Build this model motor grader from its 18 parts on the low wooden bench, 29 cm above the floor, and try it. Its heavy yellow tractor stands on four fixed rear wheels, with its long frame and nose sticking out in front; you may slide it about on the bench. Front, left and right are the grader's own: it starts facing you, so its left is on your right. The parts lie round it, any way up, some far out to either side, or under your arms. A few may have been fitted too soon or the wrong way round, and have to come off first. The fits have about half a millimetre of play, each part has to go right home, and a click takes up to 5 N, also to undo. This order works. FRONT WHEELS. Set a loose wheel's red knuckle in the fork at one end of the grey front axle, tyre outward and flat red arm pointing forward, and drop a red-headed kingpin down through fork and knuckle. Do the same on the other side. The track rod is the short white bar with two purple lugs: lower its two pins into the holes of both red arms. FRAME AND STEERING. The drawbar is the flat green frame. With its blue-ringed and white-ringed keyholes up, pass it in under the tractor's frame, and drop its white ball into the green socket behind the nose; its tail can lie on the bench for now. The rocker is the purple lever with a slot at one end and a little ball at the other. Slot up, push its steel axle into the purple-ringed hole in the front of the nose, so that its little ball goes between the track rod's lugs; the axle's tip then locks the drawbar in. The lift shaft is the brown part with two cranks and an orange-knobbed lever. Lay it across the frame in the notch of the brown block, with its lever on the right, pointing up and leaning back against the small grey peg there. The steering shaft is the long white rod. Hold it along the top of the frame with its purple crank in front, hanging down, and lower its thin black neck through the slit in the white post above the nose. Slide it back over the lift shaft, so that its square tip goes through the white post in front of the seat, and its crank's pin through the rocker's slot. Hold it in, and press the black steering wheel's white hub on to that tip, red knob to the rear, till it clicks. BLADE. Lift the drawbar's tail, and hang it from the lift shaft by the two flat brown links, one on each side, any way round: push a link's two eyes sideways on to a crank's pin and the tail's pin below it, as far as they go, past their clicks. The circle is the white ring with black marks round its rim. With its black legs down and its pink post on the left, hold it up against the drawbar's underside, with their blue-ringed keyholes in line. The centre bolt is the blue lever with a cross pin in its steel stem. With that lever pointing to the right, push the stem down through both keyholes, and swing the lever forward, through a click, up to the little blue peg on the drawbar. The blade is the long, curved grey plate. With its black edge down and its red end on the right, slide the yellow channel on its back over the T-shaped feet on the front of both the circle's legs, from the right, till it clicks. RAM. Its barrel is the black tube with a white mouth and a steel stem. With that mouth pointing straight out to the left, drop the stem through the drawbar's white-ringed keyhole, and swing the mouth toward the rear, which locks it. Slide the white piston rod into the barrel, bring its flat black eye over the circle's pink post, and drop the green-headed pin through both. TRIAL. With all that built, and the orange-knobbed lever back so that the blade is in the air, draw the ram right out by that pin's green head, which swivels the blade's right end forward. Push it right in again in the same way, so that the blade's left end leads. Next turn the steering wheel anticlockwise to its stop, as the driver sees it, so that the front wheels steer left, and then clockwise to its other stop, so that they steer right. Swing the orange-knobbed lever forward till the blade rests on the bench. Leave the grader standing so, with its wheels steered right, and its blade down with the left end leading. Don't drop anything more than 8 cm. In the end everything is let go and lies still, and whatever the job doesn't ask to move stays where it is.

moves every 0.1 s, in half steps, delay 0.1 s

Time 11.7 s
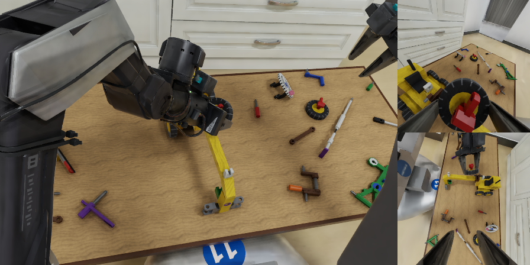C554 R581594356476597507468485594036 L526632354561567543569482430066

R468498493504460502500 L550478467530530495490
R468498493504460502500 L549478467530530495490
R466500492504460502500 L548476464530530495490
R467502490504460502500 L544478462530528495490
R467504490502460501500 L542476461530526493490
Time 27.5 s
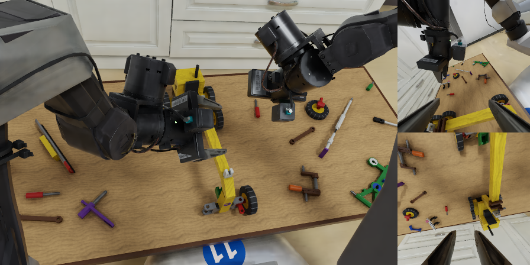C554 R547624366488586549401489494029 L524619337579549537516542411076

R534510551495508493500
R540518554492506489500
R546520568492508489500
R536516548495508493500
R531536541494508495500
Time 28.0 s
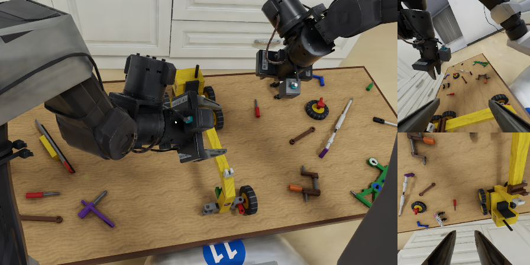C554 R555625378495589545400495499029 L524619337579549537516542411076

R529552540494504495500
R530564547495504493500
R527576534494506495500
R519584521496504495500
R514590512
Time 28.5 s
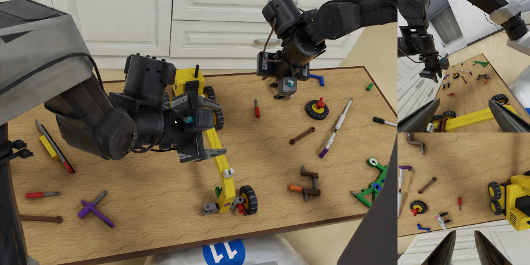C554 R559636387499590543400498502029 L524619337579549537516542411076

R513566502496500495500
R513564500
R513570502
R515578501
R516564495
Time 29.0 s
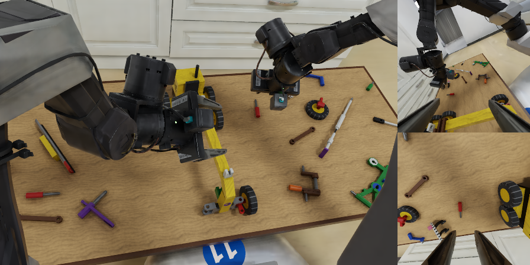C554 R560651389499590543400498502029 L524619337579549537516542411076

R513552497
R510544503
R511542505
R513540502
R511532501
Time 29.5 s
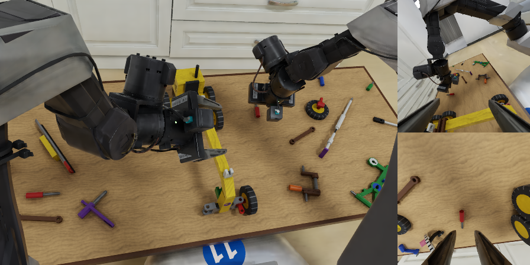C554 R562662390500591542400499502029 L524619337579549537516542411076

R509526500
R507522499
R507522499
R507522499
R506522501
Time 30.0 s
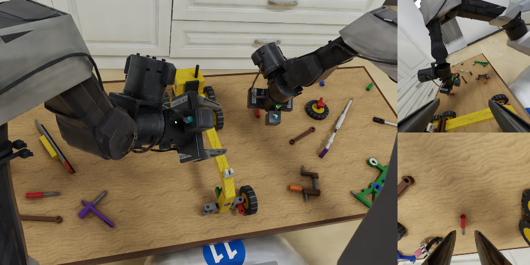C554 R562666390500591542400499502029 L524619337579549537516542411076

R507516499
R507508499
R504504500
R504502500
R504502500
R504502500
hold
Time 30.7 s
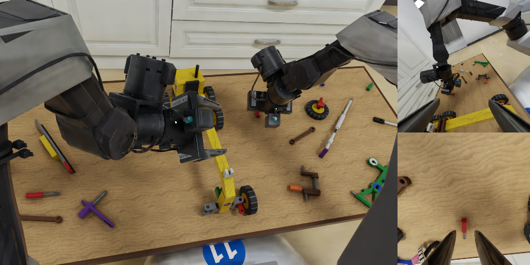C554 R563668390501591541400500502029 L524619337579549537516542411076

hold
hold
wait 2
R498512508
R498522513
R500528513
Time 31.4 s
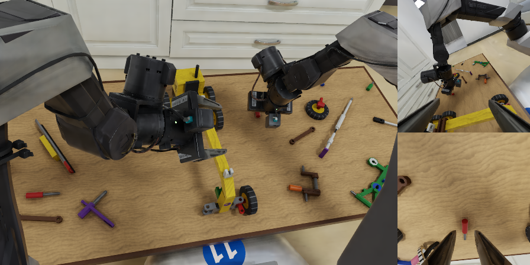C554 R563669390501591541400500502029 L524619337579549537516542411076

R501526512500500500500
R501516507
R501514507
R499512506
R500514509
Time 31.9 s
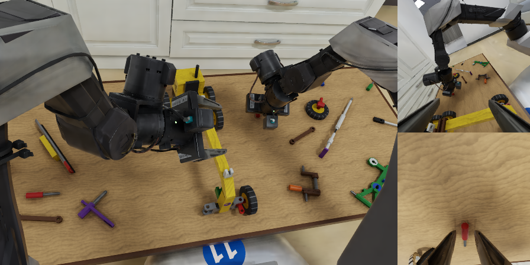C554 R563674392501591541400500502029 L524619337579549537516542411076

R501516507
R501514507
R500510504
R499506502500500500471
R499502502502500501471
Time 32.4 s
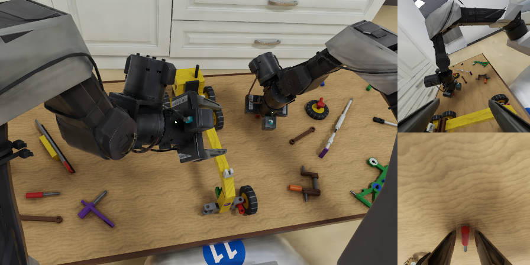C554 R564676394501591541400500502023 L524619337579549537516542411076

R499500502502500501484
R499500502500500500489
R500500500500500500489
R500500500500500500489
hold
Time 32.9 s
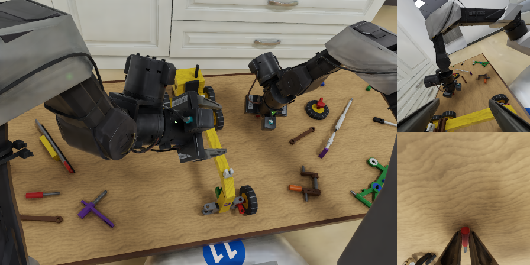C554 R563676394500591542400499502012 L524619337579549537516542411076

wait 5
R490474488493500505490
R479448476488500510490
R469442459481500515490
R458448449476498521490
R470468462484498514490
R475476460481500511490
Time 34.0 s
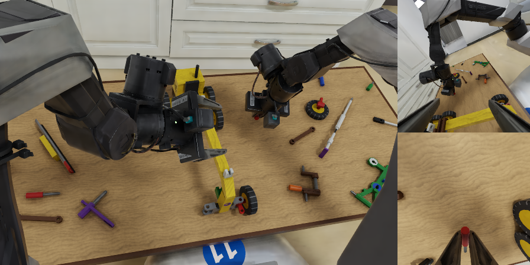C554 R559669385491596526401490502012 L524619337579549537516542411076

R471480442472500515490
R476484459481498511490
R478480460481500511490
R475476444473504513490
R481480459480502508490
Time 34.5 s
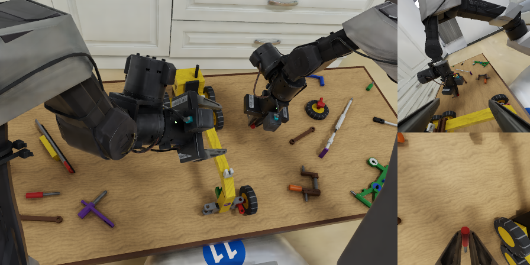C554 R555666375482598510402482505012 L524619337579549537516542411076

R482478457480500508490
R478476442471504512490
R484482456480502508490
R486480457479502505490
R483474442471504508490
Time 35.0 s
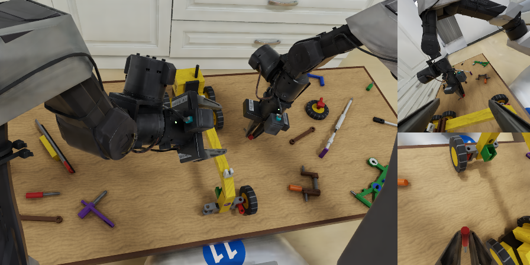C554 R551662362474596488404476513012 L524619337579549537516542411076

R482470430464506509490
R481468432464506509490
R485472434463506506490
R485472436463506506490
R487474437462508503490
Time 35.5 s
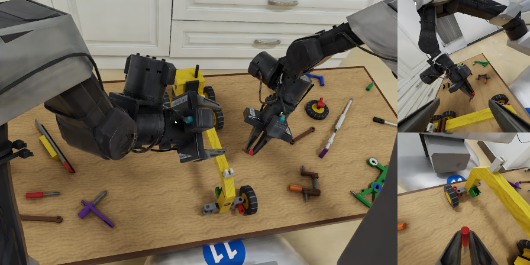C554 R547655346466586461407475527012 L524619337579549537516542411076

R489474438463508501490
R488476440463508501490
R489474443462508500490
R493476444461508498490
R493480447463506497490
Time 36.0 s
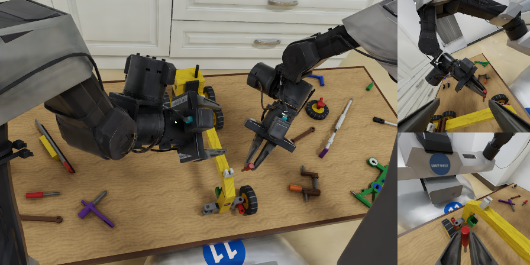C554 R544648332459568439411484542012 L524619337579549537516542411076

R495490466477504497490
R495498470477504497490
R494502468474506498490
R495506470477506497490
R498514481486502497490
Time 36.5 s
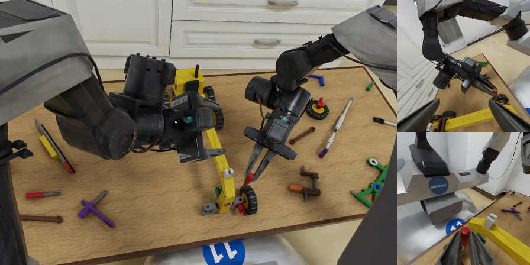C554 R542646324456553428413494549012 L524619337579549537516542411076

R500518491494500499490
R500520496
R500518496496500498490
R500518496
R500518496496502498490
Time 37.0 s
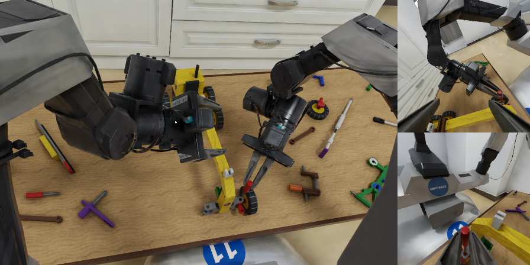C554 R542649322456549425413498550012 L524619337579549537516542411076

R498512499
R500506500
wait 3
R500506500
R499512502
R498518504
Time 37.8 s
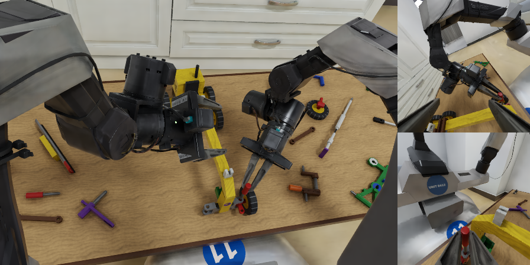C554 R542651322456549425414499550012 L524619337579549537516542411076

R498520504
R499514502
R500514500
R500514500
R500514500
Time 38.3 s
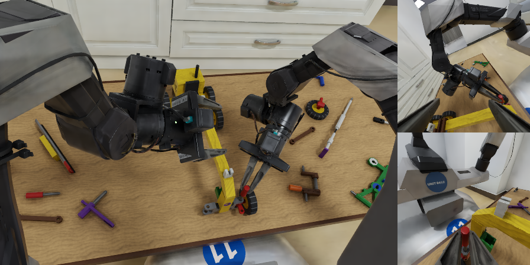C554 R542654322456549425414499551012 L524619337579549537516542411076

R500514500
R500516500
R500512500
R500508500
hold
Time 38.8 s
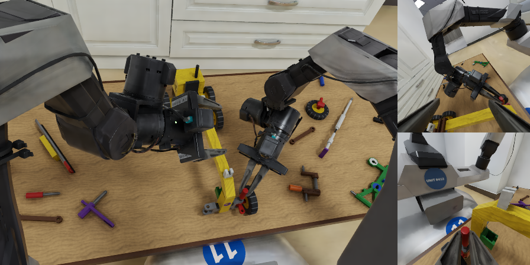C554 R542657322456549425414499551012 L524619337579549537516542411076

hold
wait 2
R499500502500498500514
R499500502500498500510
R497500501502500501507
hold
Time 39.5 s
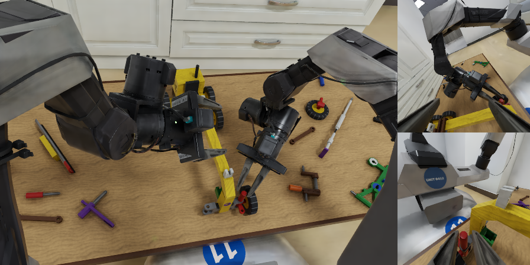C554 R542658323456549425414499550021 L524619337579549537516542411076

hold
hold
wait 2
R507492513
R517482524
R524490550506506492540
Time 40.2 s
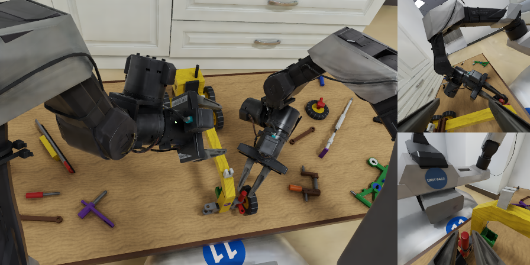C554 R543657323456548424413499549021 L524619337579549537516542411076

R531502570512510486540
R527506566511510488540
R530512565511512488532
R534520565514514485520
R539522569515516483508
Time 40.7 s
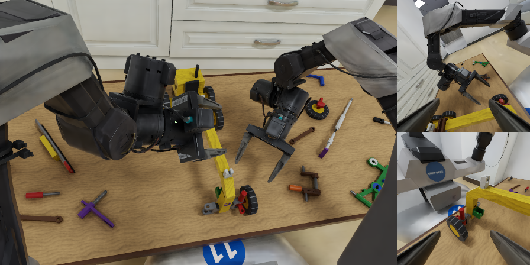C554 R549657336458559432416503554081 L524619337579549537516542411076

R540520570515516483500
R541518573516518481500
R540518568515516483500
R542516567515516483500
R545516566515518483500
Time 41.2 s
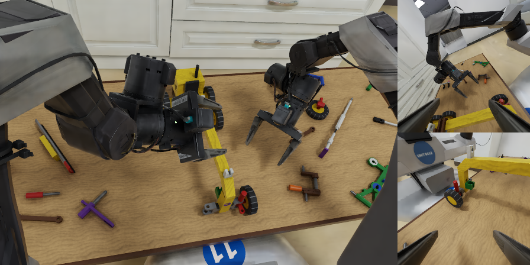C554 R558662352461574445424508565085 L524619337579549537516542411076

R543514560514516485500
R546512560515516483500
R549510563515518483500
R545508557513518484500
R549506559514518485500
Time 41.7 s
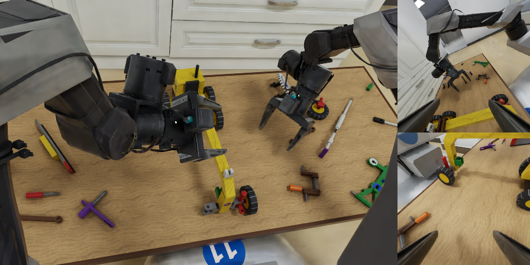C554 R569665365466585459435510575085 L524619337579549537516542411076

R553506559515518483500
R550504555513518484500
R553502554513518484500
R558504554515520483500
R554502548513518484500
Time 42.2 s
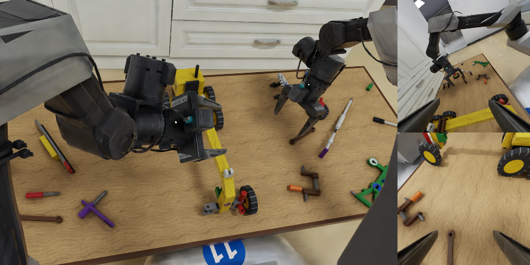C554 R580667378475593474447509584085 L524619337579549537516542411076

R556498549512518486500
R559496551513520484500
R558498545513518484500
R560498544513518484500
R559498542512518486500
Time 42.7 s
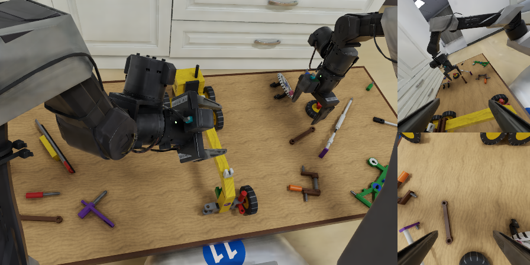C554 R593666389485598487461506592085 L524619337579549537516542411076

R555500537511518488500
R537502524506512492500
R529508517505510494500
R528512516506510492500
R528514516505508494500
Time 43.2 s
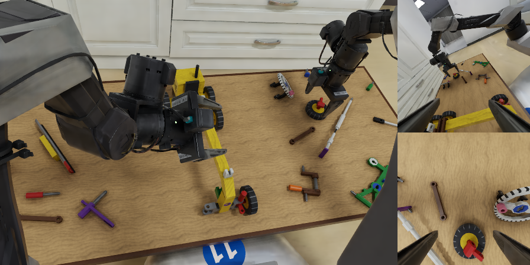C554 R603666396493600496472501596085 L524619337579549537516542411076

R524512510503506495500
R520512508502506496500
R516510508502506496500
R516508508502506496500
R516508508502504496500
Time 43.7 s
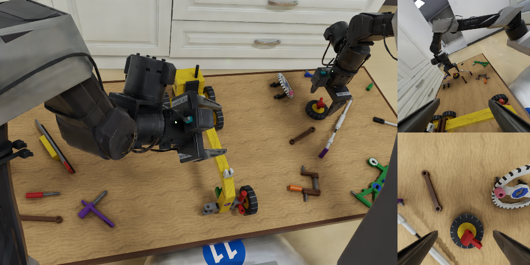C554 R608668399497600499476500597085 L524619337579549537516542411076

R516508508502504496500
R511508505
R505506503
R502504501
hold
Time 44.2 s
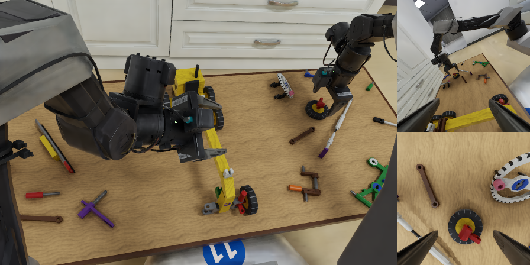C554 R610669400499600500478500598085 L524619337579549537516542411076

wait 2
R502516501
R501526498
R500532496498502499500
R499528493
R498520495
R497516496
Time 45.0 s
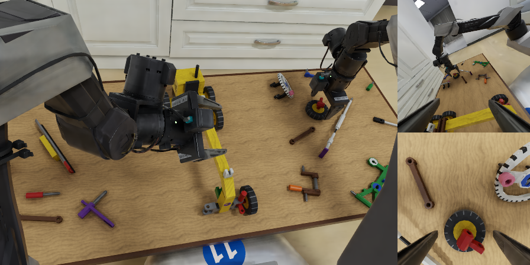C554 R610673400499600500479499598085 L524619337579549537516542411076

R497516496
R497518496
R498518495
R498514495
R497510496
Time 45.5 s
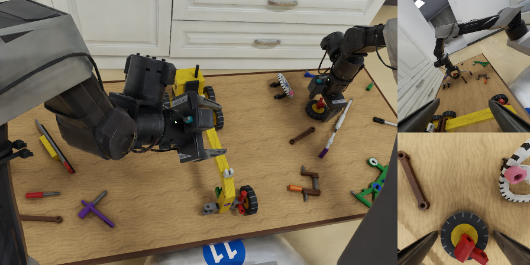C554 R610677400499600501479499598085 L524619337579549537516542411076

R497506496500500500460
R499504497500500500460
R499502497498500499460
R499500497498500499460
R498500499500500500460
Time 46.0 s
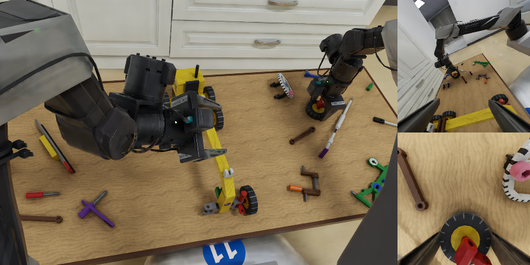C554 R610678400499600501480499598066 L524619337579549537516542411076

R498500499500500500460
hold
hold
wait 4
R483468498500504504490 L485476494496496500460
R466436496499510511490 L471450490491494500460
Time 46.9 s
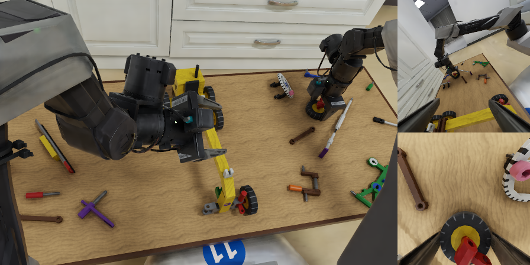C554 R610677400499600500481500598066 L524619336579549537516541410070

R448432496497514514490 L480420499492490498473
R442448495497516514490 L497408510493486496492
R437464490495518513490 L512406508493488496500
R458480490495510509490 L514432503496494495500
R451478486495512511490 L513454502491490495500
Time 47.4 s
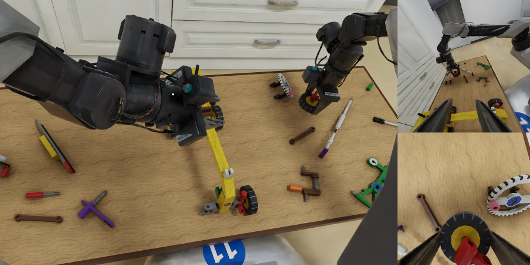C554 R599667397489599496495503600066 L521604337575553539525531408037

R439474482492522516490 L511472501480484499500
R444474482493516514490 L512476499482488500500
R441472479491516513490 L513484500485486499500
R437470474486522513490 L513498502479482501500
R445474476487516511490 L513502497482486500500
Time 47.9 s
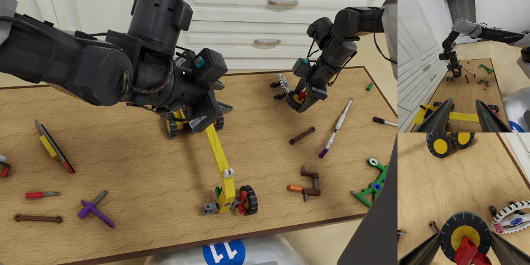C554 R586662393478597492513511599066 L522599338569559541539517410037

R443474475487514511490 L513506500482484500500
R438472473485520512490 L512512499479480502500
R448476478488514510490 L512510499483486503500
R446474474486514511490 L513512497484486501500
R440470469480522512490 L510518498479478501500
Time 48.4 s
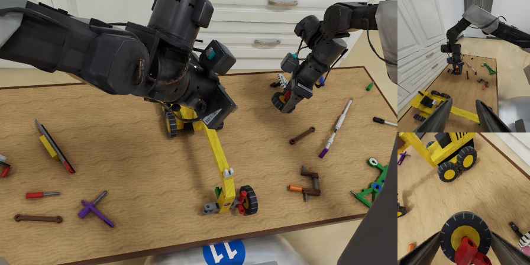C554 R574657386467593484527526593066 L524600339562566542554504416037

R452476475486514509490 L511516497483484503500
R452476471485512508490 L513518497485484503500
R445474463478520509490 L512520499481476502500
R456480471483514507490 L511518497486484502500
R456478468483512507490 L511520497487484503500
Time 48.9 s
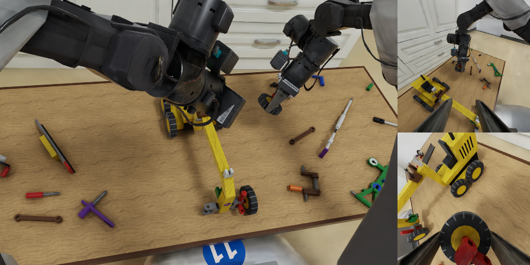C554 R562652379457587476540542581066 L524604339553573543569492428037

R449476458474518507490 L510524498483474503500
R463482467482512504490 L511520497487482503500
R459480466482510504490 L513522496487482503500
R451474459473518504490 L511526497485472503500
R464480470482510504490 L511520497489484503500
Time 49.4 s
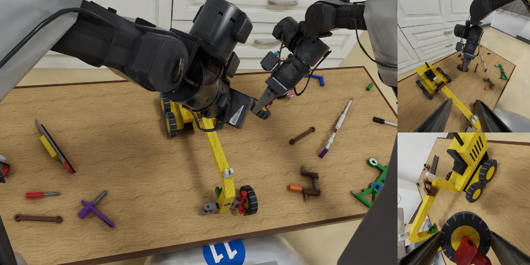C554 R552648371450580467550558565066 L525609340542579545583486446037

R462480465480508503490 L513524493489484503500
R455476457471516503490 L509528496487470503500
R450472449465518502490 L512532495489466503500
R447470446466514501490 L515534492489468503500
R449470447466514501490 L516532490491466504500
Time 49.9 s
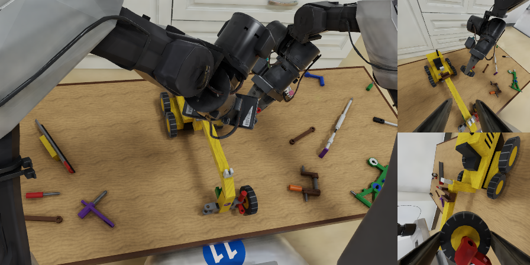C554 R542642362443570457557571541066 L525614340529583547594483472037

R451470446464512500490 L514530491493466505500
R457472444463510497490 L514530489495466504500
R459474445464510495490 L514528489496466503500
R460474446464510495490 L515528488499466502500
R462474447465508493490 L515524488504466502500
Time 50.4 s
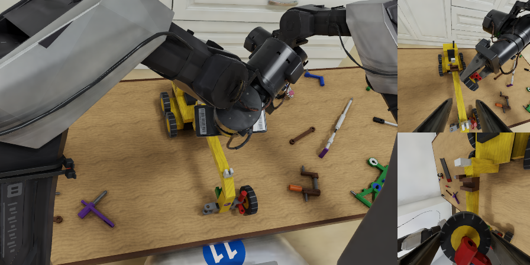C554 R531635350439556444563577509066 L526620339511585551598484507037

R476484468479504496490 L514518489502482501500
R489494486495500502490 L514516489504482502500
R497498496 L511514492507470499500
L517516489512468499500
L519518485512468499500
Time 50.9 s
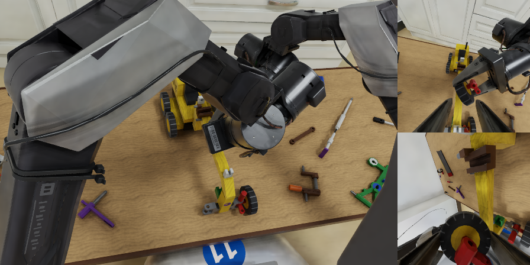C554 R527633344439550439565576498066 L528623338496582557593481533037

L520518483514470498500
L519514485517472497500
L520514483518472496500
L522512484521474495500
L525510486524476492500
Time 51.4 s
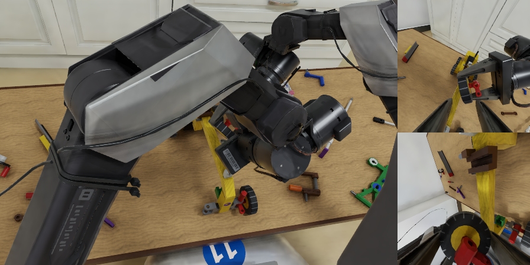C554 R527633344438550439564577498066 L530625336481573566578470555037

L524510488524478492500
L519510489513488496500
L512514495508496497500
L505512503511494497500
L502514505513490496500
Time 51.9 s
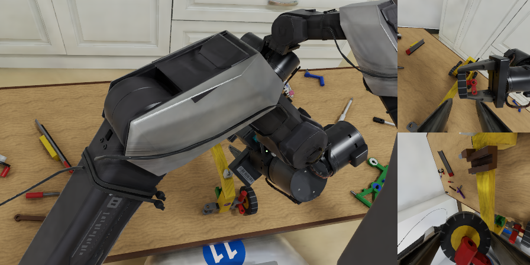C554 R527633344438550439564577498066 L533626336475563573567456560037

L499518506513488496500
L499516502507494499500
L498512499
L498506499
hold
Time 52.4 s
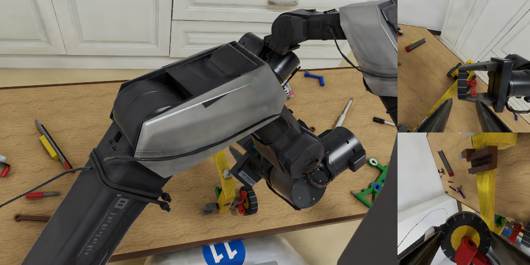C554 R527633344438550439564577498066 L534628337473559576562450561037

hold
hold
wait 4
L495506511
L491512518498500499500
L487514520
